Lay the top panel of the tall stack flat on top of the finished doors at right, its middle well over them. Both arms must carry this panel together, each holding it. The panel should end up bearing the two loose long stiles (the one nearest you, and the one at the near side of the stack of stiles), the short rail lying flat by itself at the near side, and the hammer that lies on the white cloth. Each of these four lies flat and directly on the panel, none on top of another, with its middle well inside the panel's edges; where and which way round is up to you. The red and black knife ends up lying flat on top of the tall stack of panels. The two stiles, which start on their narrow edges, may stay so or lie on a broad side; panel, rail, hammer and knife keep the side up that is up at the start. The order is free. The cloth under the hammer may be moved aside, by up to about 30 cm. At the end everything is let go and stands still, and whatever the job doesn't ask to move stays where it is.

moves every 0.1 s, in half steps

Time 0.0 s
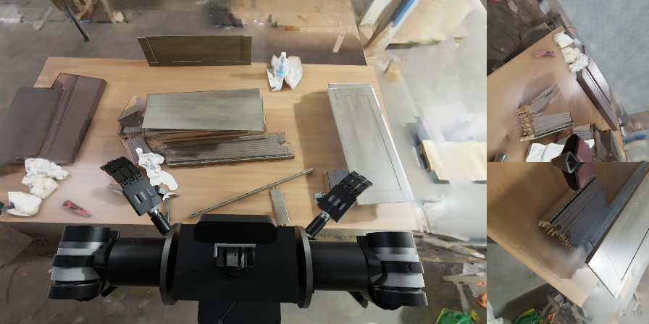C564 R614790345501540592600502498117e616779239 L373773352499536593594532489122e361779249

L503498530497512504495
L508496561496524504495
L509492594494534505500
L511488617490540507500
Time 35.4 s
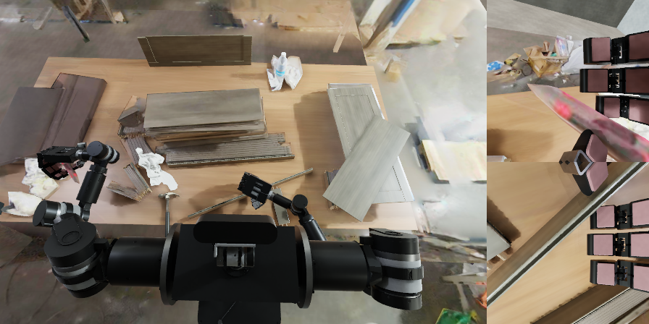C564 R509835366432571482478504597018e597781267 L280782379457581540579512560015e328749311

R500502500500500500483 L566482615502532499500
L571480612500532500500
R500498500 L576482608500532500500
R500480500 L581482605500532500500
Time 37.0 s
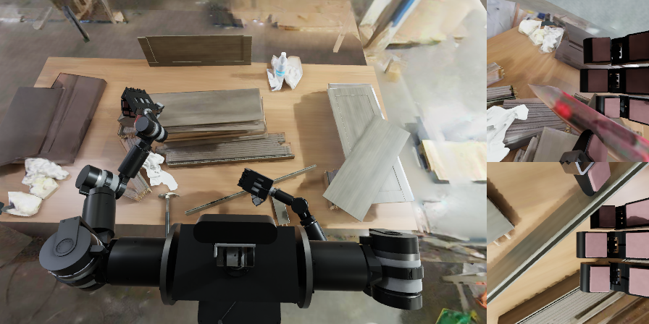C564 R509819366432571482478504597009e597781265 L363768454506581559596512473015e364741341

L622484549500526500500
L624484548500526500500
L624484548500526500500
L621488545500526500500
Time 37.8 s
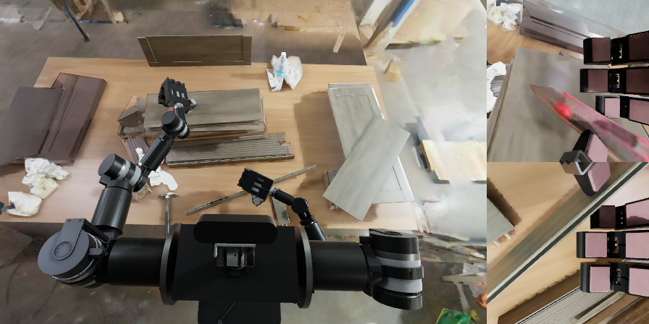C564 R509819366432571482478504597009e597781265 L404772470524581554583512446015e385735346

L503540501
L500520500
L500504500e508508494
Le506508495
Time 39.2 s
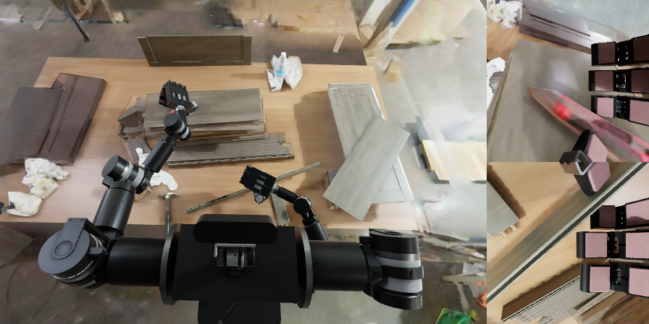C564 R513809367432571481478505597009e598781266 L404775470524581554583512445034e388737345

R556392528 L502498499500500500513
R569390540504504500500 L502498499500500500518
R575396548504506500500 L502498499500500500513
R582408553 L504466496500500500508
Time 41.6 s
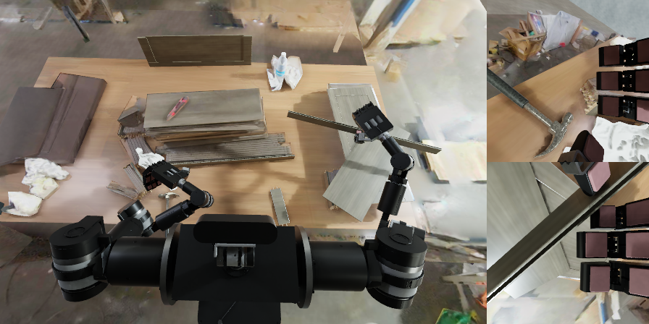C564 R653766429438571534544495590009e650760298 L394805363480578559598513517045e390775302

R625536518502526499500e526486494 L487576397498480501500
R625538518503528501500e526484498 L490564413498484501496e527524420
R627538517502528499500 L493550432500488500500e527520424
R624538516502526499500 L497530457497492499500
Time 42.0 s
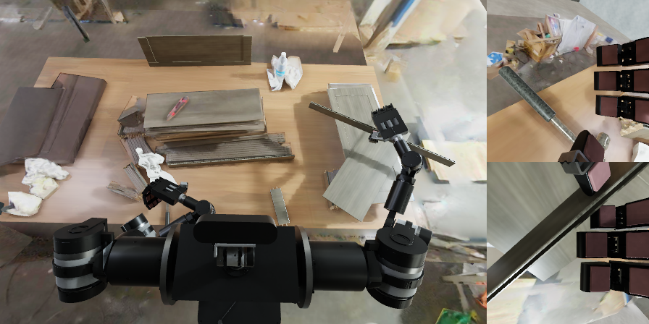C564 R680774433448571548562493578009e654756299 L392817347473578556595513528041e394779288

R624536516503526501500 L499506489
R606548515503524501500
R588560515503520501500 Le510502484
R546572508502510504500 Le511502481
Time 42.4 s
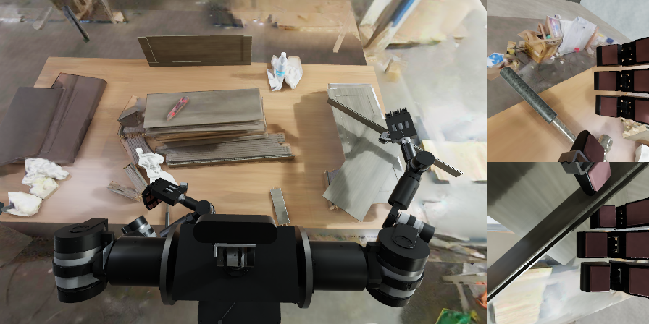C564 R702786436457570557573490568009e655751305 L392817347473579556595513528041e395779286

R512576501 L500502496
R500560500
R498538501
R498518501
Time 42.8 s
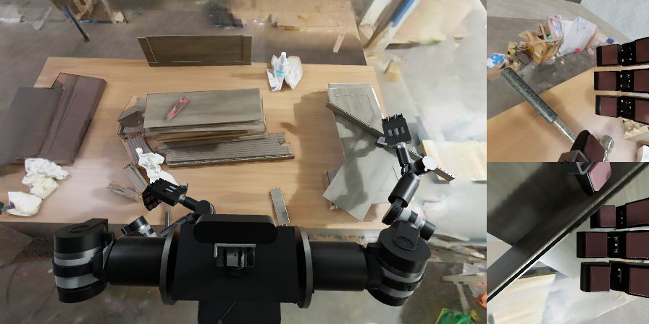C564 R702796436456569557573491567009e655748309 L392817347473579556595513528041e395779286

R498504501
hold
hold
hold
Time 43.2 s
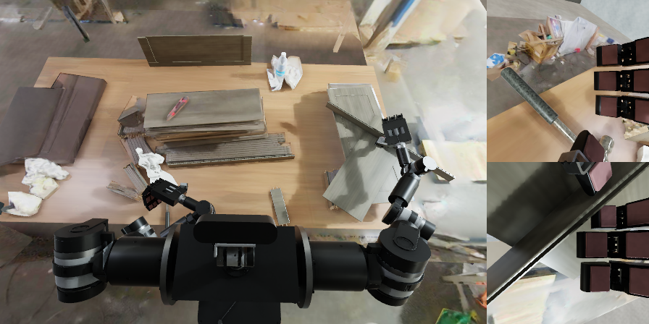C564 R702797436456569557574491567009e655748309 L392817347473579555595513528041e395779285

R499500498498500501517 L497528499
R499500498500500500517 L494556496
R499498498499500498520 L490566494
R498498496498500501514 L488570495
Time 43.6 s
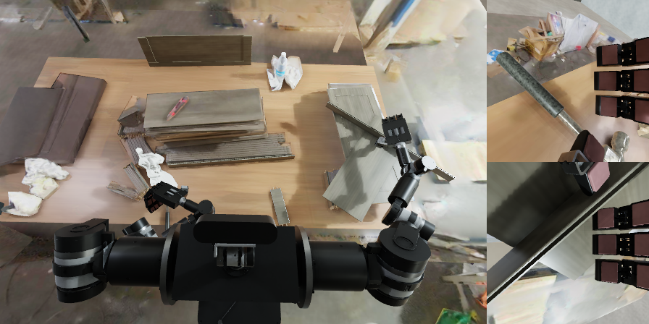C564 R702797436456570557574492567039e655749308 L390829346473578556595512528041e397779284

R497466495500500500508 L489558496
R495436494 L492544497e518500487
R488404490 L496524497500502500480e513500487
R483384484 L500508496498502501480
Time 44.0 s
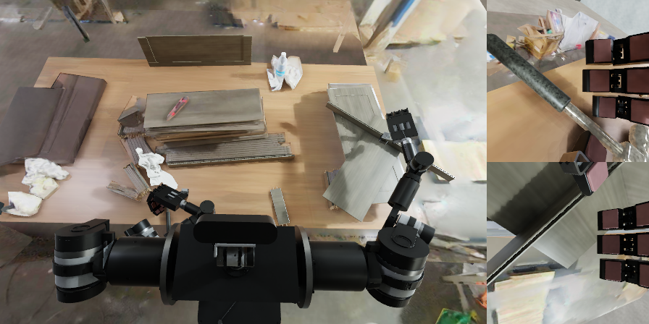C564 R700781434454569557574494567044e655754302 L389837346473579556595513527021e399779282

R445418469501492493500 L500504500500500500481
R406460455499488494500 L500502500500500500480
R387498449497486495506
R384516450499484494506e487540428 L500498500
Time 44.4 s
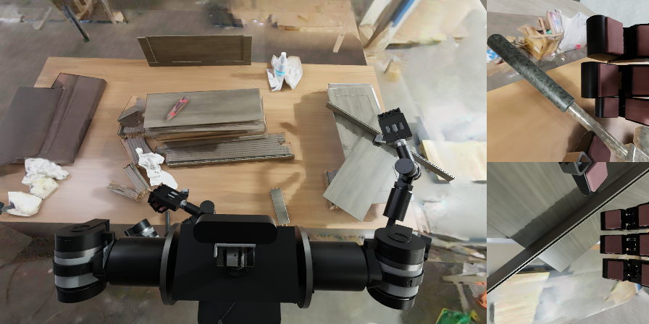C564 R680773425452570552567492573050e653761290 L389837346474579556595513527000e399779282

R383522449499484498500e484536432 L500480500
R383522449496484497500 L498464501
R381520450497486499506 L499450503
R381520450499486498506 L500440500
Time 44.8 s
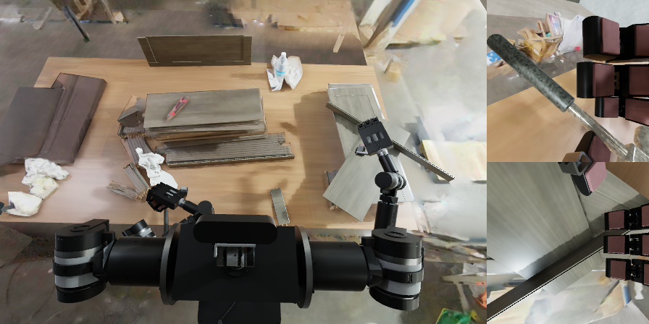C564 R655778414447572545559492581055e647769277 L389828346473579555595513527000e396780282

R381520450499484498500 L500446500
R380520448499484498500 L501456502
R380520448499486498506 L501478502
R380520448497486499506 L500496500
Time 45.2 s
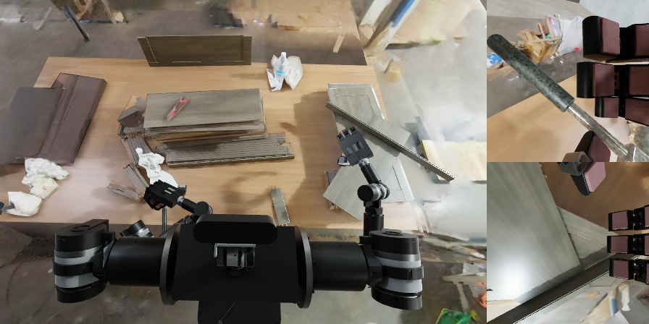C564 R630782403444573538549492587061e638774267 L389821346474579556595513527000e394780282

R381518450497484499500e466516459
R381518450499484498500e468514458
R380520448499484498506
R379518449498486501505
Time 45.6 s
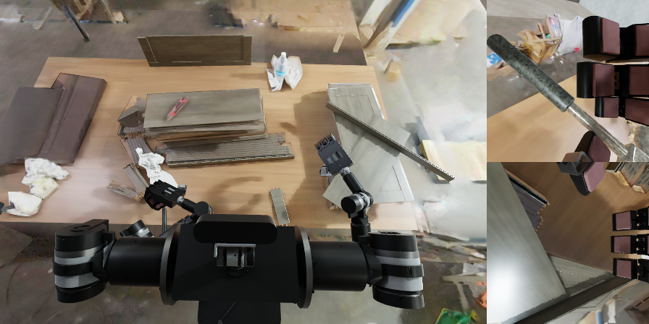C564 R605787393441575531539493592066e630778259 L389821346474579556595513527000e394780282

R381518450498486501500
R380518448499484498500
R380516448499484498507
R379516449498486501506
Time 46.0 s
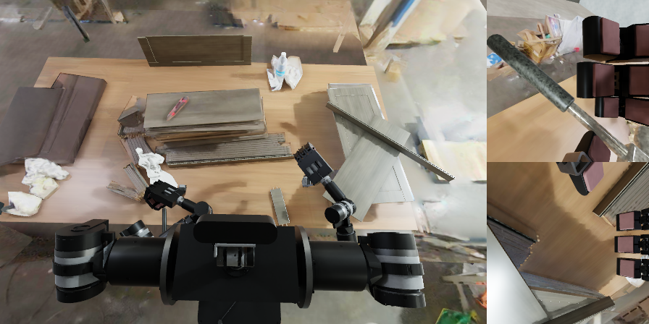C564 R580791382439576523528493596072e618780252 L389821346474579556595513527000e394780282

R381516450498486501500
R381516450497484499500
R401514458497488499505
R420508466498490501505
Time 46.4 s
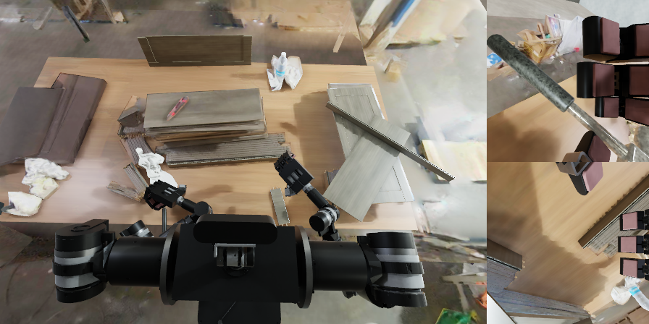C564 R558795373438577516518495598076e607780247 L389821346474579556595513527000e394780282

R456502479e488500490
R488498495
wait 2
R499496498
hold
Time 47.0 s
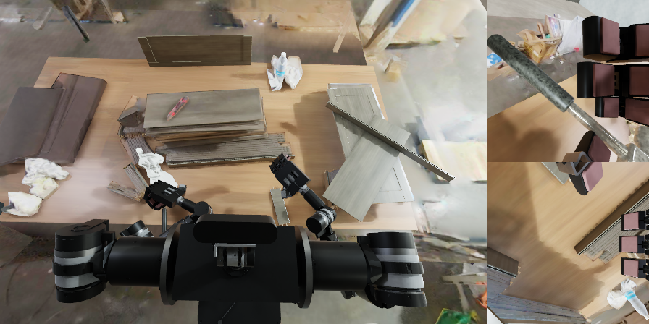C564 R554795371438577514517495598077e606780246 L389821346474579556595513527000e395780282

hold
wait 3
L524500517500510500500
L548502534500522500500
L578504549500534500500
